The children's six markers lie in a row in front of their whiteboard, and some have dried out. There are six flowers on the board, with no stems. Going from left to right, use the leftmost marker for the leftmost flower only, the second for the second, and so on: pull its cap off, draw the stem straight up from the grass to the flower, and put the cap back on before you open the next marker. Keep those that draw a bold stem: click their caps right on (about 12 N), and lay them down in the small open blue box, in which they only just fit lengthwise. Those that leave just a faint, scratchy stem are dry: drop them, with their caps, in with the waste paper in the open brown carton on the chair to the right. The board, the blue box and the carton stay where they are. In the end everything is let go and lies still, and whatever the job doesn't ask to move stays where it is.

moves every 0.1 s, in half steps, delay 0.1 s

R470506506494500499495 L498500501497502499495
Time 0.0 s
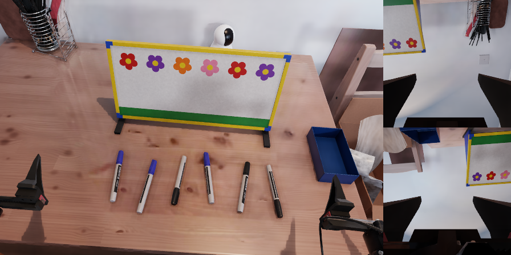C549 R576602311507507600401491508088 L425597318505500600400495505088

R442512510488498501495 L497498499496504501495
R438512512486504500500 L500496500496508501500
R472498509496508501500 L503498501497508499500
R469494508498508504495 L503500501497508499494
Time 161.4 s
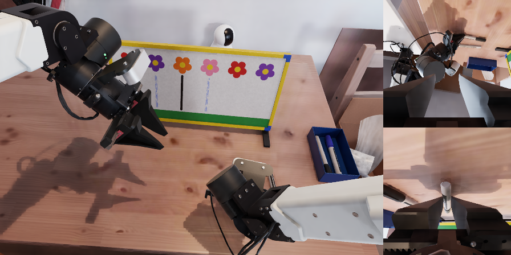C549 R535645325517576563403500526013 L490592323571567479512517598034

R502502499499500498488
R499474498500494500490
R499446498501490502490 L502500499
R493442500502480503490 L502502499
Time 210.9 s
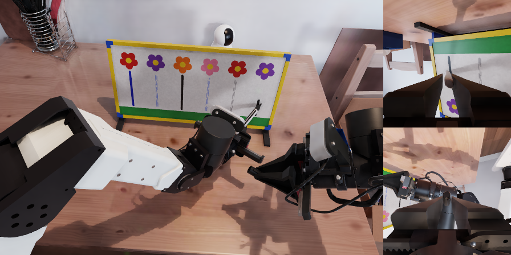C549 R531605314416549525464486408014 L535620357557531576420501560012

L489432527
L489438524503494501490
L487440523504494499490
L487442523
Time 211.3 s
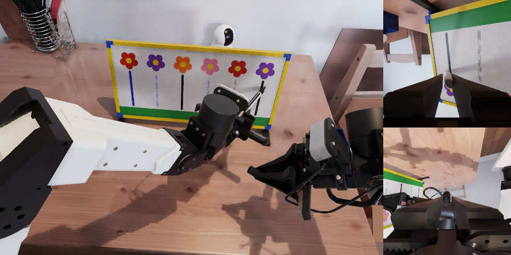C549 R531605314416549525464486408014 L535610360557531576420501560012

L487440513
L487450502
R497500499 L477470472499502503490
R493502500499496503490 L471480442496512505490
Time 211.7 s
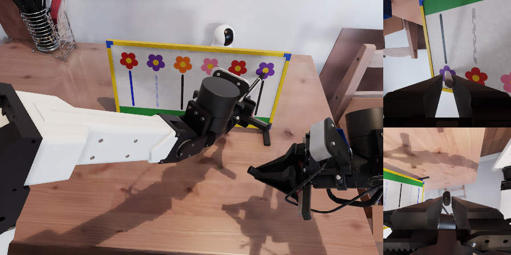C549 R531605314416549525464486408014 L533601361555530578418500558012

R493502500 L481486450496512505490
R490500499499494503490 L474492457494522506490
R487496499502492503490 L456498455491532511490
R487498499499490503490 L445492453489538512490
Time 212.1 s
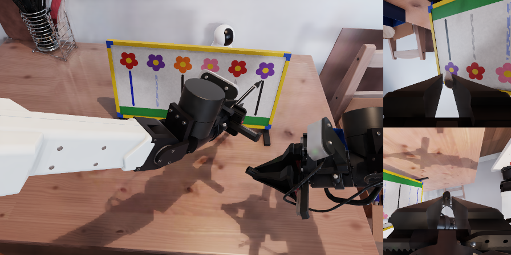C549 R530606315416549523466485407014 L527599352561535571424500565012

R487498499499490503490 L444490448489540512490
R486498497498490504490 L443496444489540512490
R485498496499490506490 L442498445490540514490
R486498497499490506490 L450496449488542515490
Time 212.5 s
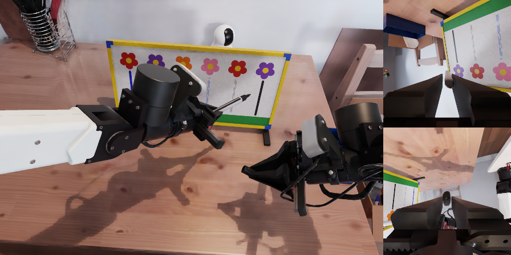C549 R528606315415549518471484406014 L515596344572544553440501580012

R486498497499490503490 L453498452487542513490
R486498497499490503490 L459498453487542513490
R486500497498490504490 L460496454489542512490
R486500497498490504490 L460494454489542512490
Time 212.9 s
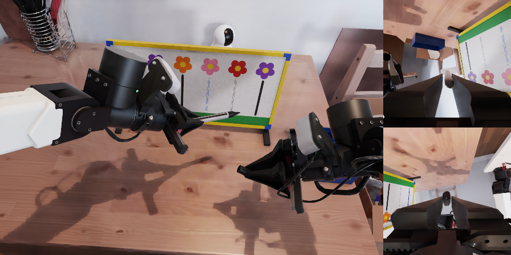C549 R526606316413548514476484404014 L506596337578554532461503592012

R485498496498490504490 L459494453488542511490
R487498494499490506490 L459494453488542511490
R488498496499490506490 L460498454488540511490
R492496496498492504490 L473498463490530507490
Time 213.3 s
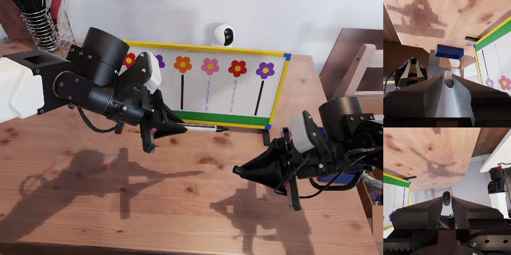C549 R525607316412547509481482403014 L498594331579561509483507598012

R491496497499494503490 L478498467491526504490
R489496495 L480494470492524503490
R489496498499496503490 L478494471492522503490
R492496498 L482492473492518503490
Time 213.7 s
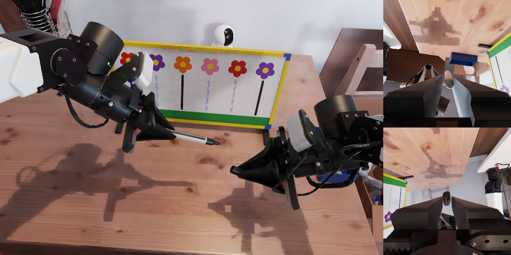C549 R523607316412547506484483403014 L494595328576565495497511599012

R493498497 L487494477493514500490
R490496499 L493494476493514500490
R487494499 L498496475493516500490
R486494500 L498496472491518501490
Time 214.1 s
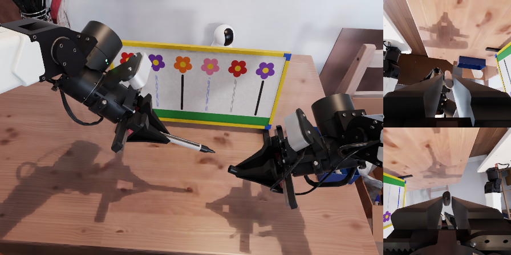C549 R522606316412547506485483403014 L492595325573567488504513599012

R487496502 L500496471491518501490
R491496501 L501494476492512498490
R496498501 L502492482495506496490
L503492486497504495490
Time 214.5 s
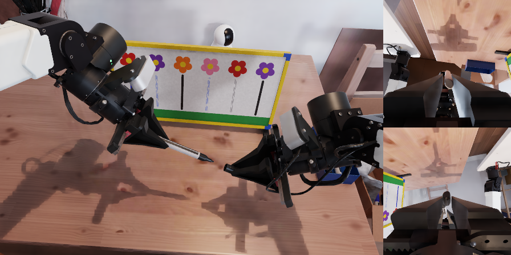C549 R520606316411546505485483403014 L491595323570568481511516598012

L502492489497502495490
L502490489
L502490489497502495490
L502492492
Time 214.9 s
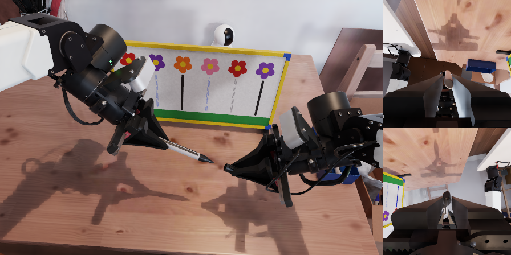C549 R520605316411546505485482403014 L491595323571567480512516598012

L500496493
L499498496
hold
hold
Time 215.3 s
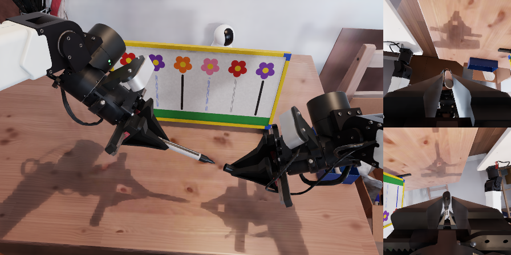C549 R520605316411546505485482403014 L491594322572566479512517598012

hold
R497500499 L503500498
R496498501 L506500498
R491496501 L512502499
R488496503 L514504500
R486494504 L514506500
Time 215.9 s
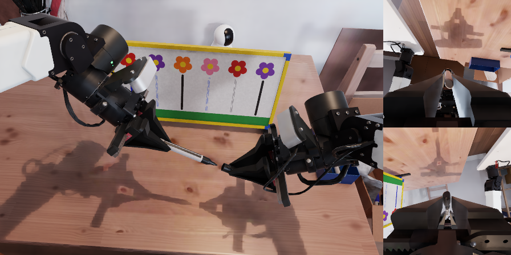C549 R519605316411546505486482403014 L493594321572566478513517598012

R486494504 L516508502
R492498506 L510506501
R492496506 L510506501
R489494505 L513506501
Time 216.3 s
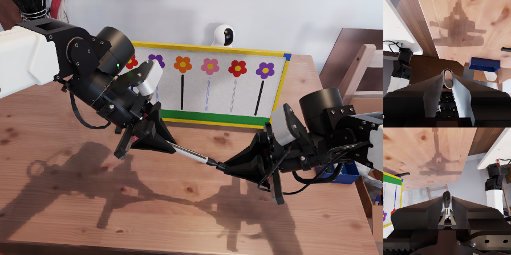C549 R517604316411546505485481403014 L495595321572566479513517598012

R491496504 L510504501
R497498502 L506504501
L504502502
L504502502
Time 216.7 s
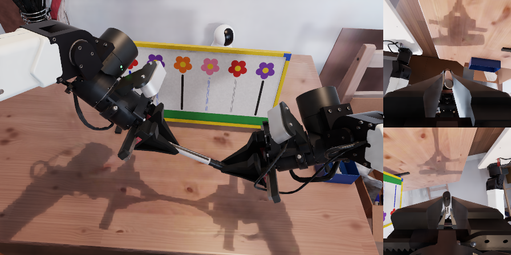C549 R516604317411546505485481403014 L496596320572567479512517598012

L503502501
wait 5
R489488498501496504490 L509500496499502498490
R479478497502494511490 L521500491498504497490
R475472495504490514490 L523498487497506495490
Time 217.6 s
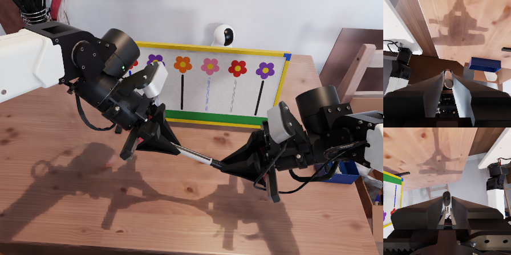C549 R515604317411546505485481403014 L497596320572566479512518598012

R473462492507488517490 L525496483497508492490
R468456488507486522490 L530492480498510489490
R465448487508484526490 L534490475497510488490
R467450486507484524490 L531490477497510488490
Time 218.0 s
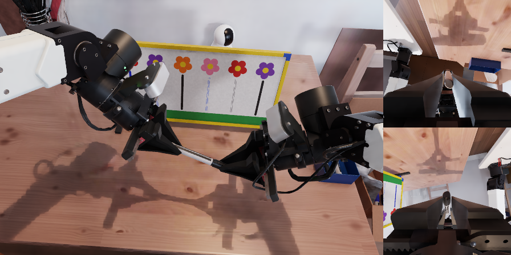C549 R515604317411546505484481403014 L497597321571567479512518598012

R467450486507484524490 L531490477497510488490
R474462491505488518490 L523492484499508491490
R482474495503492512490 L517494489498506494490
R481474493503492512490 L517494489498506494490
R488482496503494508490 L512496492499504496490
R493488497502496506490 L507496496501502497490
R497492499502498503490 L503498498502502499490
R500496500501498502490 L500498500502500499490
R502500499499500498490 L497498502503500501490
R504504499 L492498503502498503490
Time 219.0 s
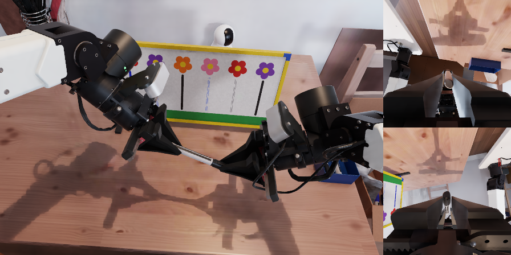C549 R515604317412546505485481403014 L497597321571567479512518598012

R508510502498502494490 L489500505
R511512502498504494490 L487500509503498505490
R511512502498504494490 L488500508
R511512502498504494490 L487502506
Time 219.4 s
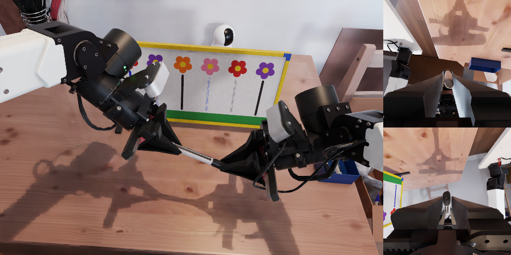C549 R515604317411546505485482403014 L497596321572567479512518598012

R510514501496504493490 L487504506
R510514501496504493490 L487502506
R510514501496504493490 L487502506
R510514501496504493490 L487502506
R508512502498504494490 L491504504
R508512502498504494490 L491504504
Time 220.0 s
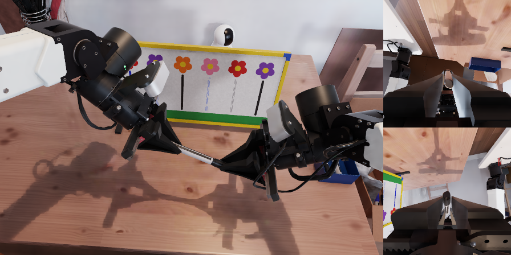C549 R515604317411546505485482403014 L497596321571567479513517598012

R508512502498504494490 L492502503
R508512502498504494490 L492502503
R508512502498504494490 L492504503
R508512502498504494490 L492504503
R508512502498504494490 L492504503
R508512502498504494490 L492504503
R508512502498504494490 L492504503
R508512502498504494490 L492504503
R508512502498504494490 L492504503
R500504500499500498490 L499504498500498500490
R494496499501498502490 L506502494499500498490
R494496499 L507502496497500499519
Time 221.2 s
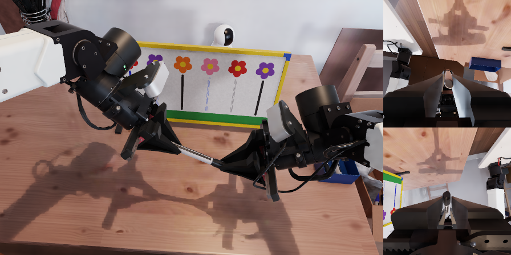C549 R515604317411546505485481403014 L497596321571567479513517598012

R497496499 L505500497497500499519
R497496499 L504500499499500498514
R493492497 L512496497
R492490496 L513496498
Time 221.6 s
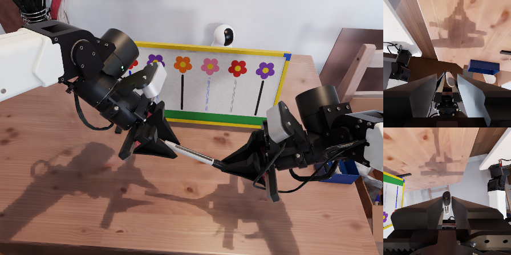C549 R516605317412548506484482403014 L495597321570568479511518598029

R492490496 L513496498
R492492496 L512496497
R513500494 L494492499499502496505
R532510491 L476488504499500498505
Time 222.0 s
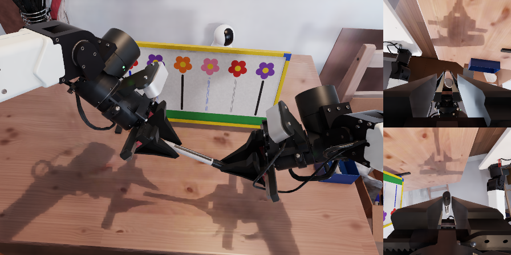C549 R516604317412547505485482403014 L496596321571567479512517598030

R553512501494514494490 L460490505502490496500
R562508509488526489490 L456492498506482494500
R565506519486536486490 L457492500509478492500
R568512519483538482490 L458492506509476492500
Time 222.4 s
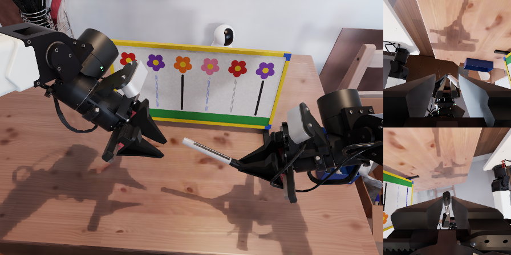C549 R525605318414550513474481405014 L489595321574566486505515599033

R569512521483540482490 L458492506509476492500
R571512520481540482490 L457494504509474492500
R570512518482540483490 L457494504509474492500
R571510520483540482490 L458494506509474492500
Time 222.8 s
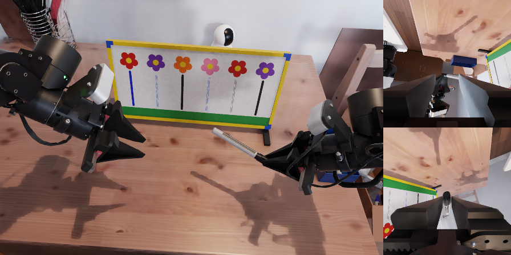C549 R538607322425560528450476417014 L480595321578563502490510599033

R570508523485540481490 L457492504509476492500
R570510523483540482490 L456492505509476492500
R572512522484540484490 L456492505509476492500
R572512522486540483490 L457494504509476492500
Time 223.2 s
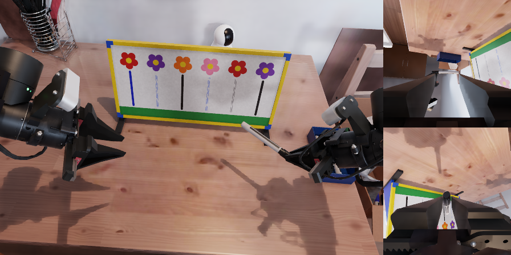C549 R551609326441571538429476434014 L471594321579559518474506596033

R572514522485542481490 L457492504509474492500
R572514522485542481490 L456492503509474492500
R575516522484542484490 L455492504509476492500
R577516521486542483490 L455492504509476492500
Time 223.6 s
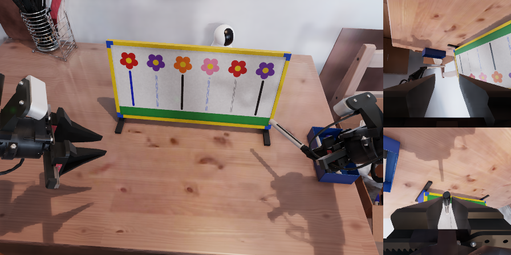C549 R564611330459580544413480456014 L462594321577554534458502591033

R575518519486542483490 L473494503506486494500
R574516521485542481490 L492494503503494498500
R575518522485542481490
R577518521486542483490
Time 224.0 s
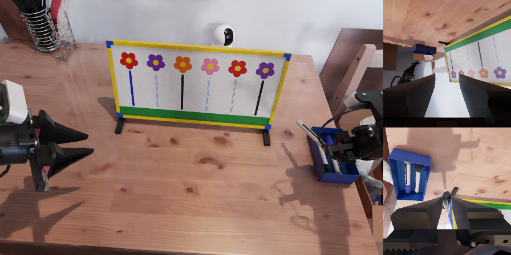C549 R578615334480588544403487480014 L458593321575551541451502587033

R577518518488542482490
R574518518488542482490
R552534513491530487490
R533552509494518492490
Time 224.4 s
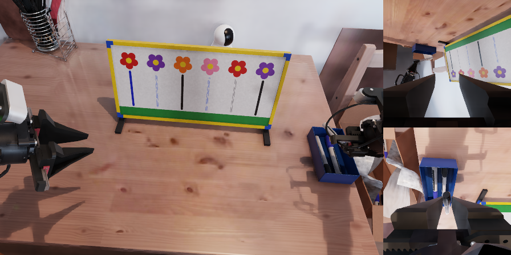C549 R590619338499592539400497504014 L458593321575551542451501587033

R517560508499508496490
R511554509502506496490
R508534509502504496490
R509518518502504496490
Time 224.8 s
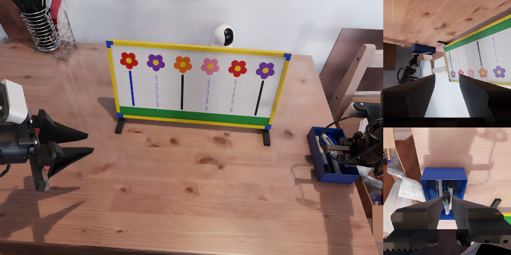C549 R592630338501593536400498508014 L458593321575551542451501587033

R508516523
R508518516509504496490
R506518506517502496490
R506514501518502498490
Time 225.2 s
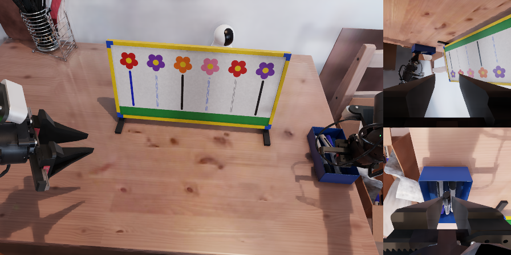C549 R593634340503592539400499509014 L458593321575551542451501587033

R506506506513502498490
R504506507512502497490
R504510502512502497490
R506512501515502497490
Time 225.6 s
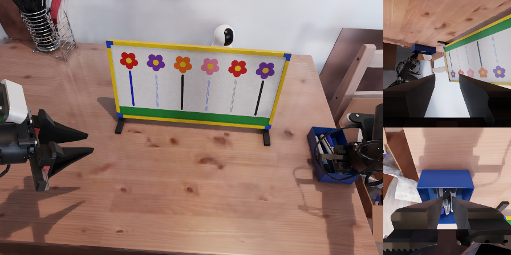C549 R593637340503589546400499509014 L458593321575551542451501587033

R505510504517502496490
R506504506512502497490
R506498506506502498490
R506496506
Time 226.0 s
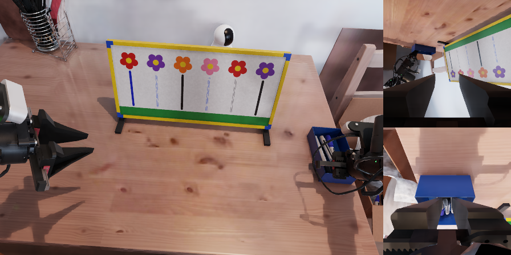C549 R593639340504585552400499509014 L458593321575551542451501587033

R505498504
R504498502
R504498502
R504498502
R504498502
R504498502
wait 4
R501498502500500500514
R501498502500500500509
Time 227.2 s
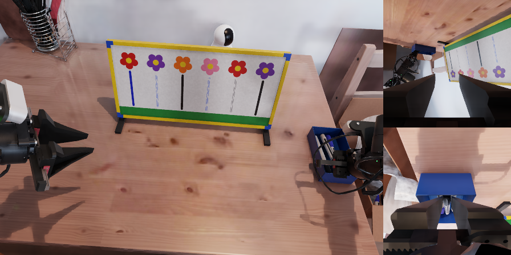C549 R593638340504585553400499510015 L458593321575551542451501587033

R500500500500500500506
R498504497
R498504497
R498504497
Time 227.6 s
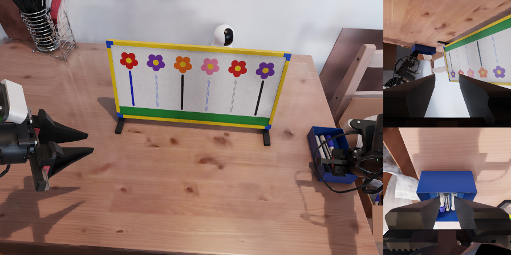C549 R593638341504584553400499510023 L458593321575551542451501587033

R499468491
R498432487
R496412479
R489416469
R477430443496500501509
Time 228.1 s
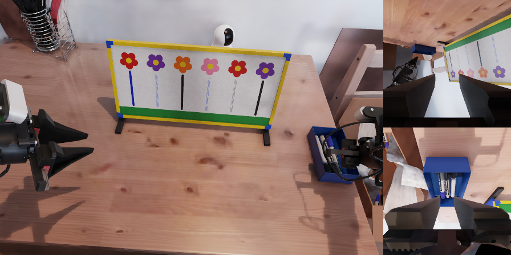C549 R593625339505584555400499510023 L458593321575551542451501587033

R466436427496500501509
R459442417496500501513
R457448413494500502509
R474474443494500502505
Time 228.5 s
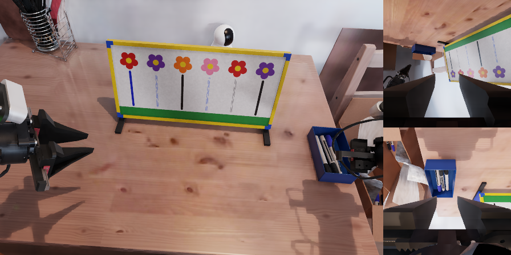C549 R587611326505583555400499510036 L458593321575551542451501587033

R491496475
R498504494
hold
hold
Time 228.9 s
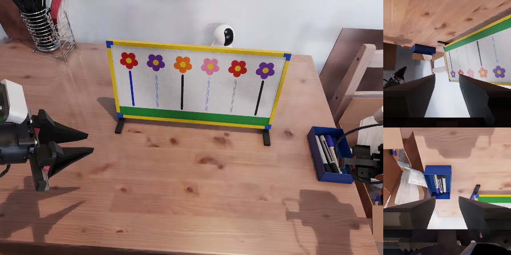C549 R585609321504584553400499510039 L458593321575551542451501587033

hold
hold
hold
hold
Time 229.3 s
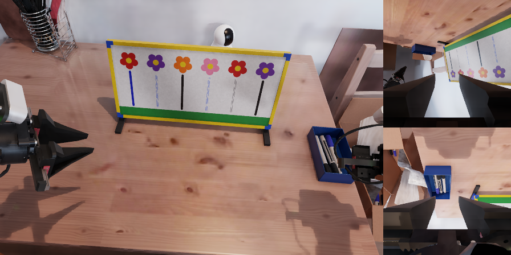C549 R585609321504585553400499510039 L458593321575551542451501587033

hold
hold
hold
hold
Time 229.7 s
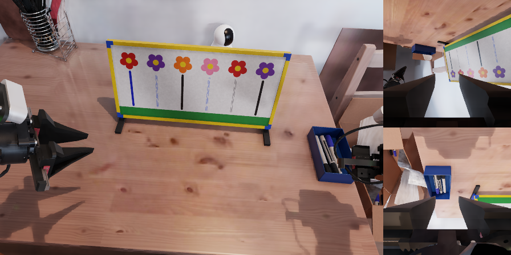C549 R585609321504585553400499510039 L458593321575551542451501587033

hold
hold
hold
hold
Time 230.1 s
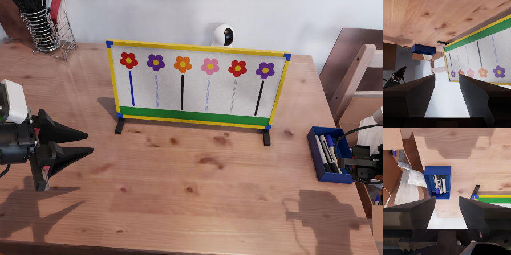C549 R585609321504585553400499510039 L458593321575551542451501587033

done
